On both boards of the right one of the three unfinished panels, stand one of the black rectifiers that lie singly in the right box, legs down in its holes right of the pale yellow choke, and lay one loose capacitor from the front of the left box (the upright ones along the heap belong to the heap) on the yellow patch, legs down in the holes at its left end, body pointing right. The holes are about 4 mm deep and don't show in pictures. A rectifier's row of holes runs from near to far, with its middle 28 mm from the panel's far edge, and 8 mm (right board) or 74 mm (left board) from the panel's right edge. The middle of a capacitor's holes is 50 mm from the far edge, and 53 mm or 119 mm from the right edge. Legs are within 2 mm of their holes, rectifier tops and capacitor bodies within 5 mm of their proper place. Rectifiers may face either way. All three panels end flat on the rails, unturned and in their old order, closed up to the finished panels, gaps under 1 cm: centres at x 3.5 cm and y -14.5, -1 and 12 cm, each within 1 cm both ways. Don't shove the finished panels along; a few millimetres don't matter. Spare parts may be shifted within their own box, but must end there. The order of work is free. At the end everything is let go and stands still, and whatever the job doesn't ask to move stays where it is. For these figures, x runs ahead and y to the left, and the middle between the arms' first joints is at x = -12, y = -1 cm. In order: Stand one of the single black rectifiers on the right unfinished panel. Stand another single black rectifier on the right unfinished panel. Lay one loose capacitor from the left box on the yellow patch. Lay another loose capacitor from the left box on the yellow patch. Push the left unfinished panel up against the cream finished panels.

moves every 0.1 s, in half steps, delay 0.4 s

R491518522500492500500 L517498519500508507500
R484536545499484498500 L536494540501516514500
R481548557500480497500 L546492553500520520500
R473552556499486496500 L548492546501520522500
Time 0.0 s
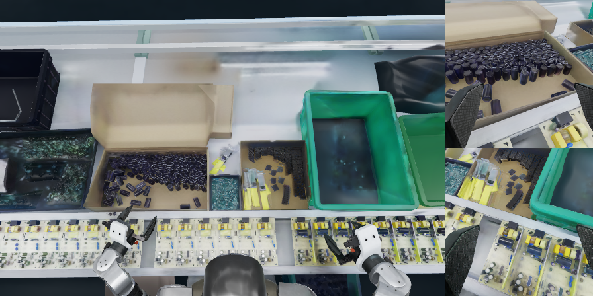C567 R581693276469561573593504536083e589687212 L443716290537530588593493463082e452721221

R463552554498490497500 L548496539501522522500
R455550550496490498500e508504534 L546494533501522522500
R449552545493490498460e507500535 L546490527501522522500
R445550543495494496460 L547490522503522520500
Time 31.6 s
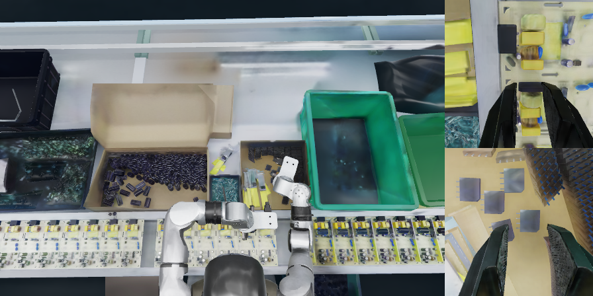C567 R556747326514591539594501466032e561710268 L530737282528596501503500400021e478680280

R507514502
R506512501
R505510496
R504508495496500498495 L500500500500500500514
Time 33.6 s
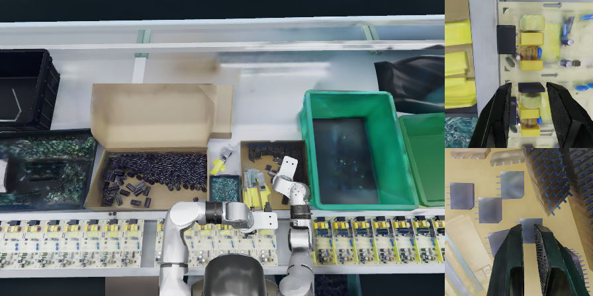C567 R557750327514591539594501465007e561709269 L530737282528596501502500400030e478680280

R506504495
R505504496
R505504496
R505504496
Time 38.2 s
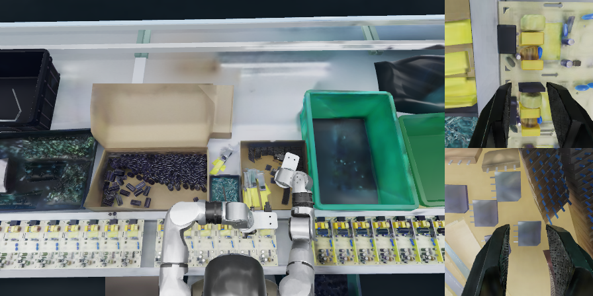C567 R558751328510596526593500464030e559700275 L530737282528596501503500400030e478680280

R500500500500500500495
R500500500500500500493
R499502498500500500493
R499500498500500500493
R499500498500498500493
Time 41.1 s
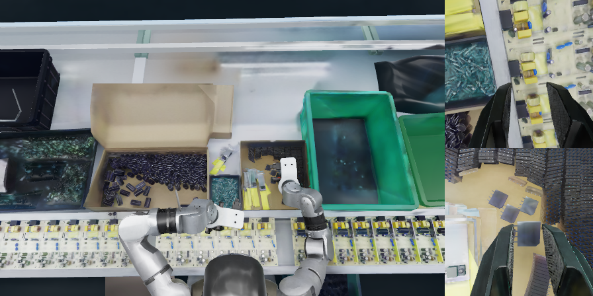C567 R554735328497575566599494511022e573707262 L503719284528596497486501401030e452667271

R479472499534466492500 L513478543507520482500
R480472497533466490500 L514482535505522484500
R480472497534466489500 L513486523504524482500
R478470497534464489500 L511484521505522481500
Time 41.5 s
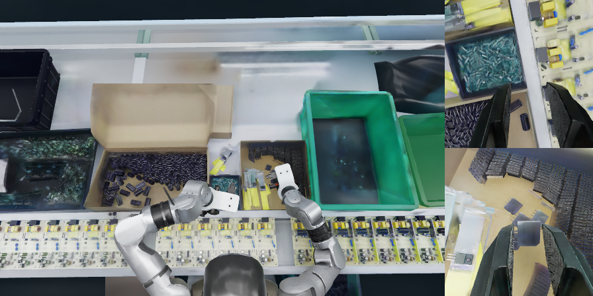C567 R550732326485564576594485531022e579706256 L502713295533594499480506402030e451666270

R479470496534464489500 L509486515504522479500
R478470494533466487500 L508484514504522479500
R478470491533466484500 L507488510503524480500
R478472491533466484500 L506490508503524480500
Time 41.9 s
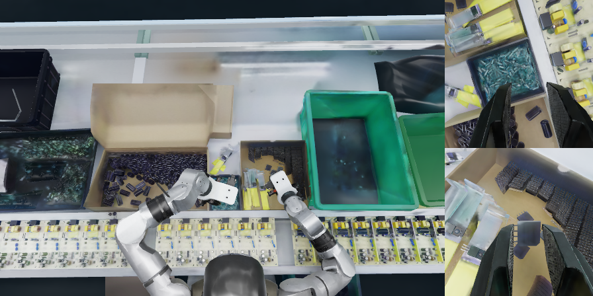C567 R545730325470552580584474548022e583704251 L504711299542590495468510406030e451668270

R480474490533466484500 L512502503502522483500
R480476490532466486500 L519512498502518486500
R480478487532468483500 L516510498503512490500
R480478487531468481500 L510502500504506495500
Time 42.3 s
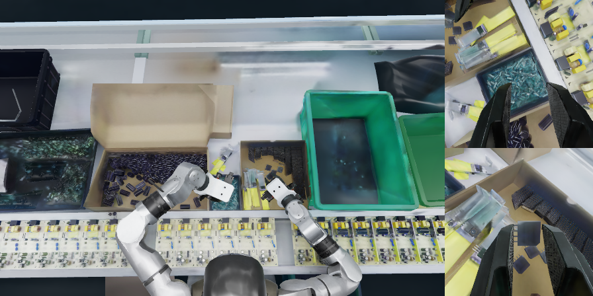C567 R540726322456540580569459559022e586703247 L505710301552585489458514410030e450671271

R481480485531468481500 L506496501
R481482485531468481500 L504498502
R478482484531468481500 L504496499
R477484483533468480500 L503496500
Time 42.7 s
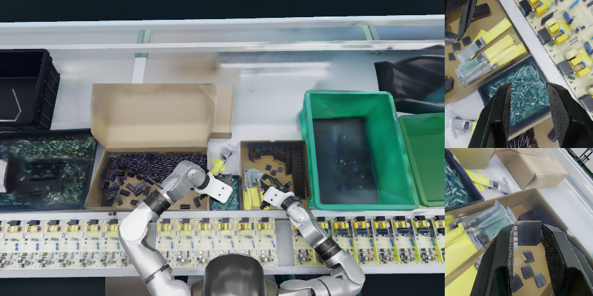C567 R535723319442531575552443564022e587702246 L506712300555582486452517414030e451674272

R478484481531468478500e497506502 L503498500
R478486481531468478500
R479486483533470480500
R480490480533470480500
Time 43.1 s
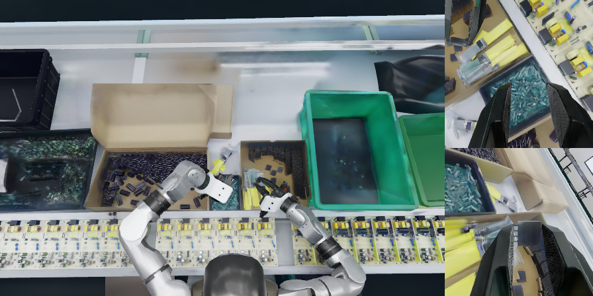C567 R530721316430525567532428561022e587701246 L507712300555582486452518414030e451674272

R477492477531470481500
R476494478530470480500
R476494478531470481500
R477496477531470481500
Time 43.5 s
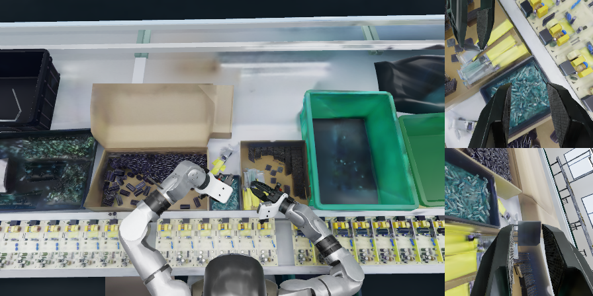C567 R525720312421524557513416553022e586702247 L507712300556582486452518414030e451674272

R476498475531472481500
R476498475533472480500
R477498477529474482500
R480498480526476485500
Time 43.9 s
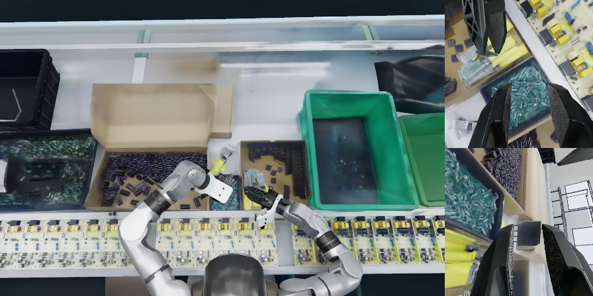C567 R520719306413526543490407536023e585701250 L507712300556582486452518414030e451674272

R483498485521482489500 Le502488499
R492496493514490495500 Le502488499
R494494495512492496500
R493492498510492497500 L496504498
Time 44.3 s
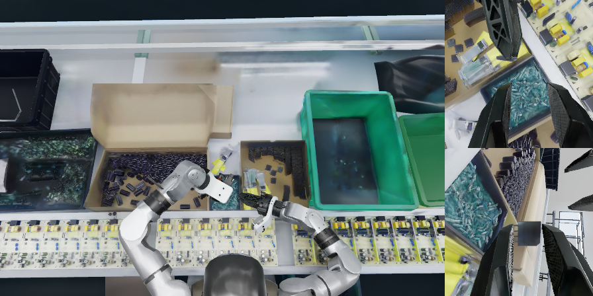C567 R515720301410530532474405517023e585700252 L507712300556582486452518414030e451674272

R492492496512492496500
R492492496512492496500
R492492496512492496500
R493492498512492496500
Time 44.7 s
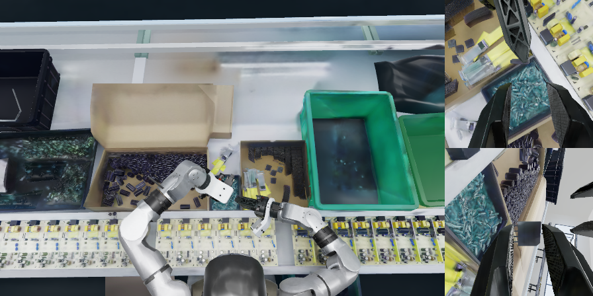C567 R514721299409532528469405509023e584700253 L507712301555582486451519415030e451673272

R497492502507496500500
R499492506
R500490507
R503490510
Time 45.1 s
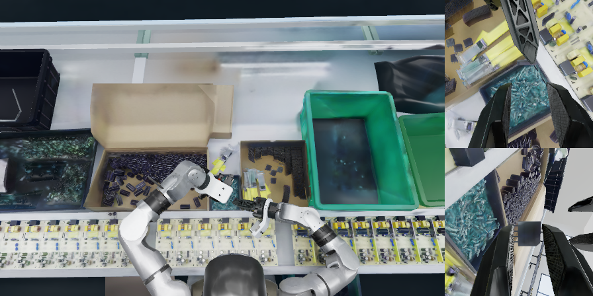C567 R512721297409535524465406501023e584700255 L507712300555582486452518414030e451673272

R503490510
R503492510
R502492506
R500496503
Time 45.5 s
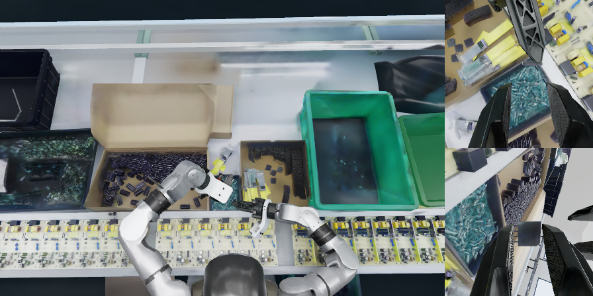C567 R511721296409535522464407498023e584700255 L507712300555582486452518414030e451672272

hold
hold
hold
L512512499
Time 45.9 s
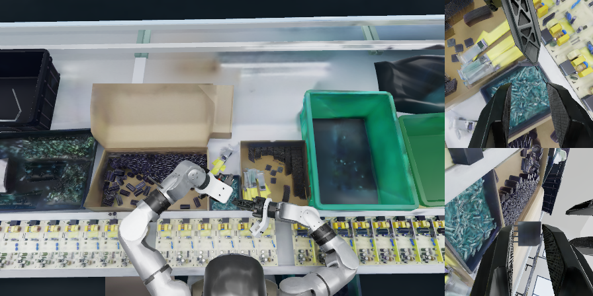C567 R512720297409534523464407498023e584700255 L507712300555582486452518414030e451672272

L520522497498498501500
L521528494
L517528492
L514524495
L512522496
L509522495
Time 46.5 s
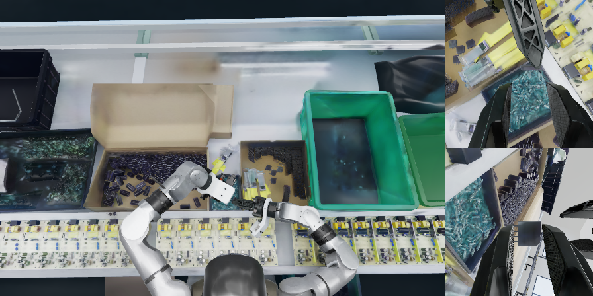C567 R512720297409534523465406498023e583700255 L509713301556582487453519414030e452673272

L509520495
L509520495
L509520495
L505516496501502502491
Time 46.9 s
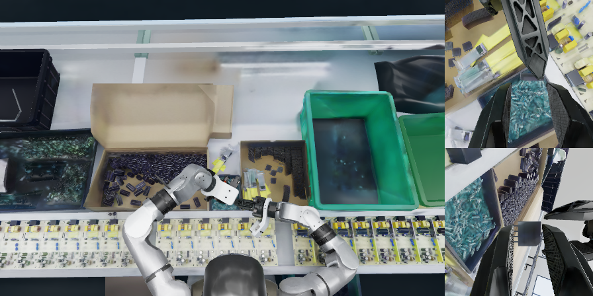C567 R511720297409534523465406498023e583700255 L511716300556581486453518413030e453674273

L502510496501502502491
L500506497501502502483
L502504499501500502485
L502504499501500502486
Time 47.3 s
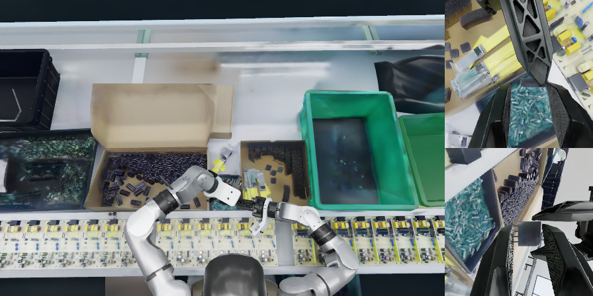C567 R511720297409534523465406498023e583700255 L513719300556581486453518413026e454675274

L502504499501500502491
L500504500500500500491
L500504500500500500491
hold
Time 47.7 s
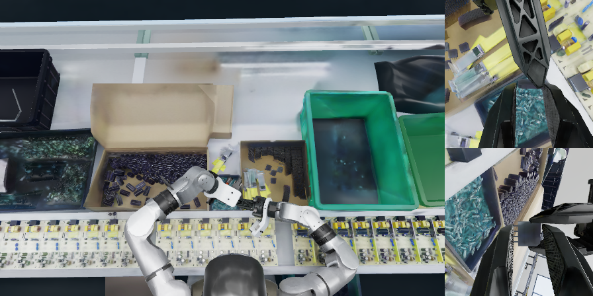C567 R512720298409534524465407498023e583700255 L513719299556582486453518413021e454675274

hold
hold
R500498500501500502514
R500498500501500502509
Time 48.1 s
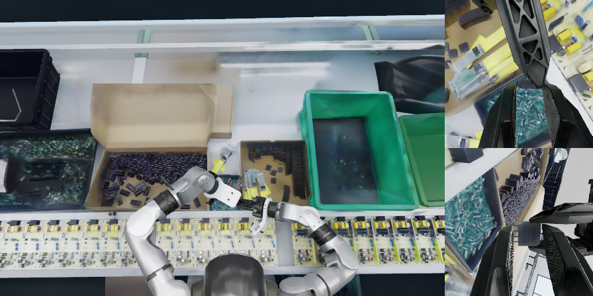C567 R512721298409535524464407498022e583700255 L513719299556582487453518414021e454676274

hold
hold
hold
hold
R513498497
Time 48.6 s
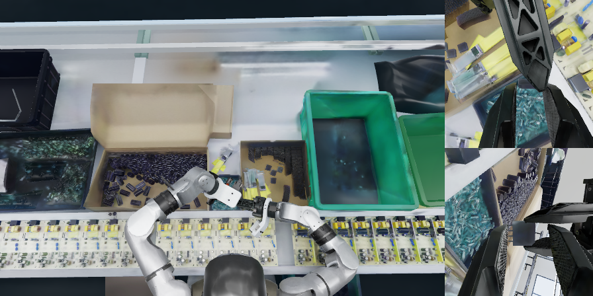C567 R511720297409533524466406498032e584700255 L513720299556582486453518414021e454676274

R524494495
R537488492
R543484490
R545494516503494500500
R543506545506486501500
R542520561506484498500
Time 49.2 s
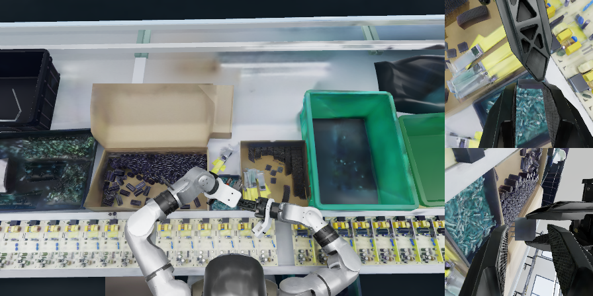C567 R515719296409534524465407497032e585698254 L513720299556582486453518414021e454676274

R555526556501494492500 L525498483497492502490
R569524553500504487500 L551496468494482505490
R572514558503510485500 L569498452488476507490
R562514558507514482514 L572502450487474510490
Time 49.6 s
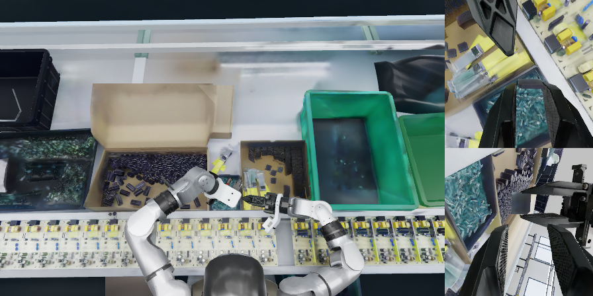C567 R521717302407530519468406489032e584695257 L513720299556582486453518414021e454675274

R555518556509518478514 L570504454490472510490
R550520555511520479509 L570506454491472512490
R541514557513520477500 L568512458491470515490
R538510556513520475500 L566514462493470518490e591514516
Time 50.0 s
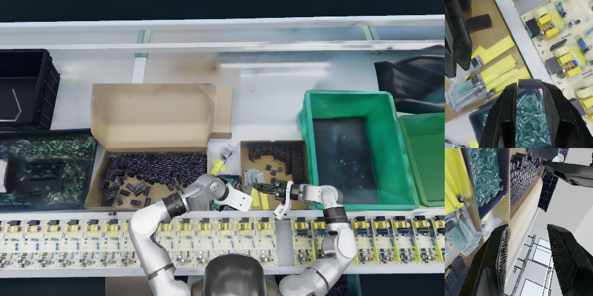C567 R530718311409534521462408487034e580693264 L521719294555583490461515409021e458673276

R531508550512520476500 L558514471495472516490e587520509
R527504552514520472500 L556518477497470520490
R520496553515520471500 L552522485499468521490
R511490544513514477500 L539520488497474520490
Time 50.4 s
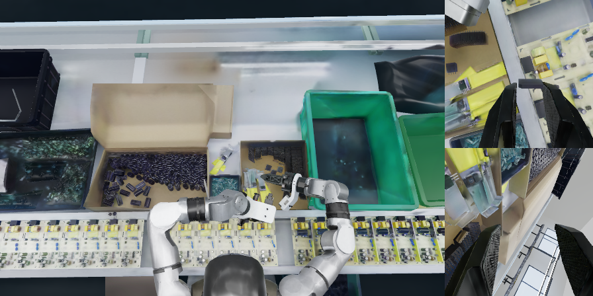C567 R537720321417544534450415485045e579690267 L537721285548588495476508403021e473673279

R507484542513514477500 L519522498499474518490
R505482542512514476500 L507526502499474518490
R505480539513514477500 L506530495499478518490
R501482527509508485500 L502520499500484513490e526490488
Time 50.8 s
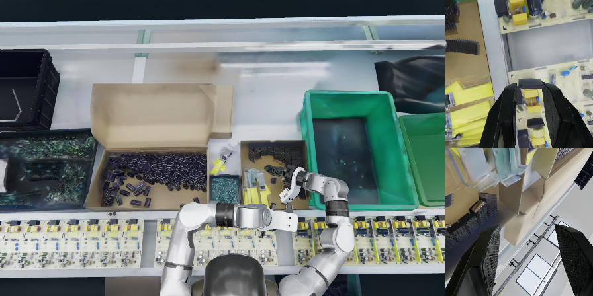C567 R541722328428553545436424486045e578689268 L546724281540592501488506401021e487675279

R503484523509508488500 L496516501499492506490e508488497
R501484522506506488500 L492516503
R501484522506506488500 L493520500496500501490
R500484520506506488500 L494516499
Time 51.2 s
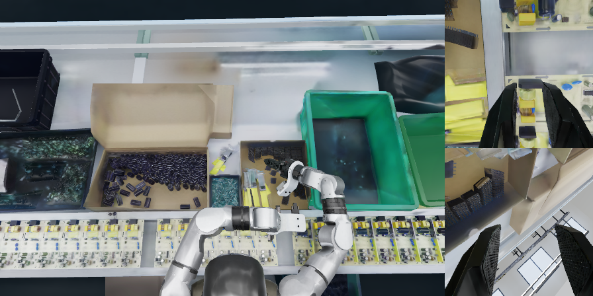C567 R542720334439559553425435486045e577688269 L549728281529596507502507400021e496677276

R505492516504508489500 L494514499
R503490518504508489500 L495514504
R501484517505506491500 L494514502498500501490
R501486514505504494500 L495512504
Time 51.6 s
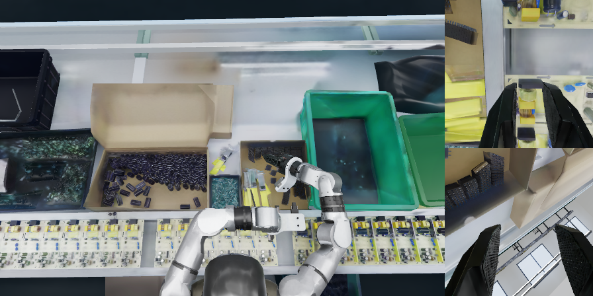C567 R541717337444560556421440486045e576687270 L548730281528596505503505400021e497676276

R502492509504502495500 L497508502
R499494506 L497506502
R502494506 L497506502
R502494506 L497504502
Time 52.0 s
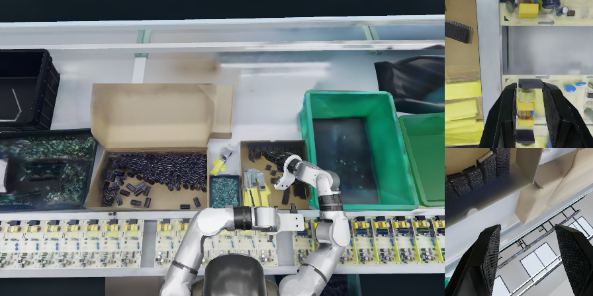C567 R542716339449562559418445487045e575687271 L548732281528596505503504400021e496676276

R504494505 L497504502
R505498504 L498504501
R504500502
hold
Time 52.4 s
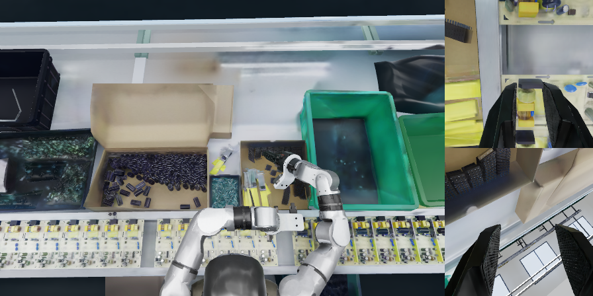C567 R541716339449562559418445487045e575687271 L547732281528596505503504400021e496677276

hold
hold
hold
L497502502
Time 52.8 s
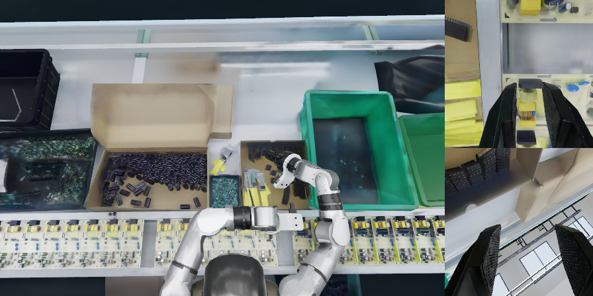C567 R542716340450562560417446487045e575686271 L547733282528596505503504400021e496677276

L494502505
L495502504
L497502502
L498506501499500498490
L498508501
L497508502
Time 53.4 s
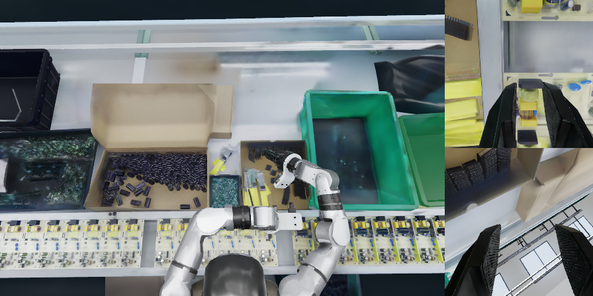C567 R542716340450562560417446487045e575686271 L546733282528596505503504400021e496677277

L498506501497500500490
L498506501
L500504503
L500504503
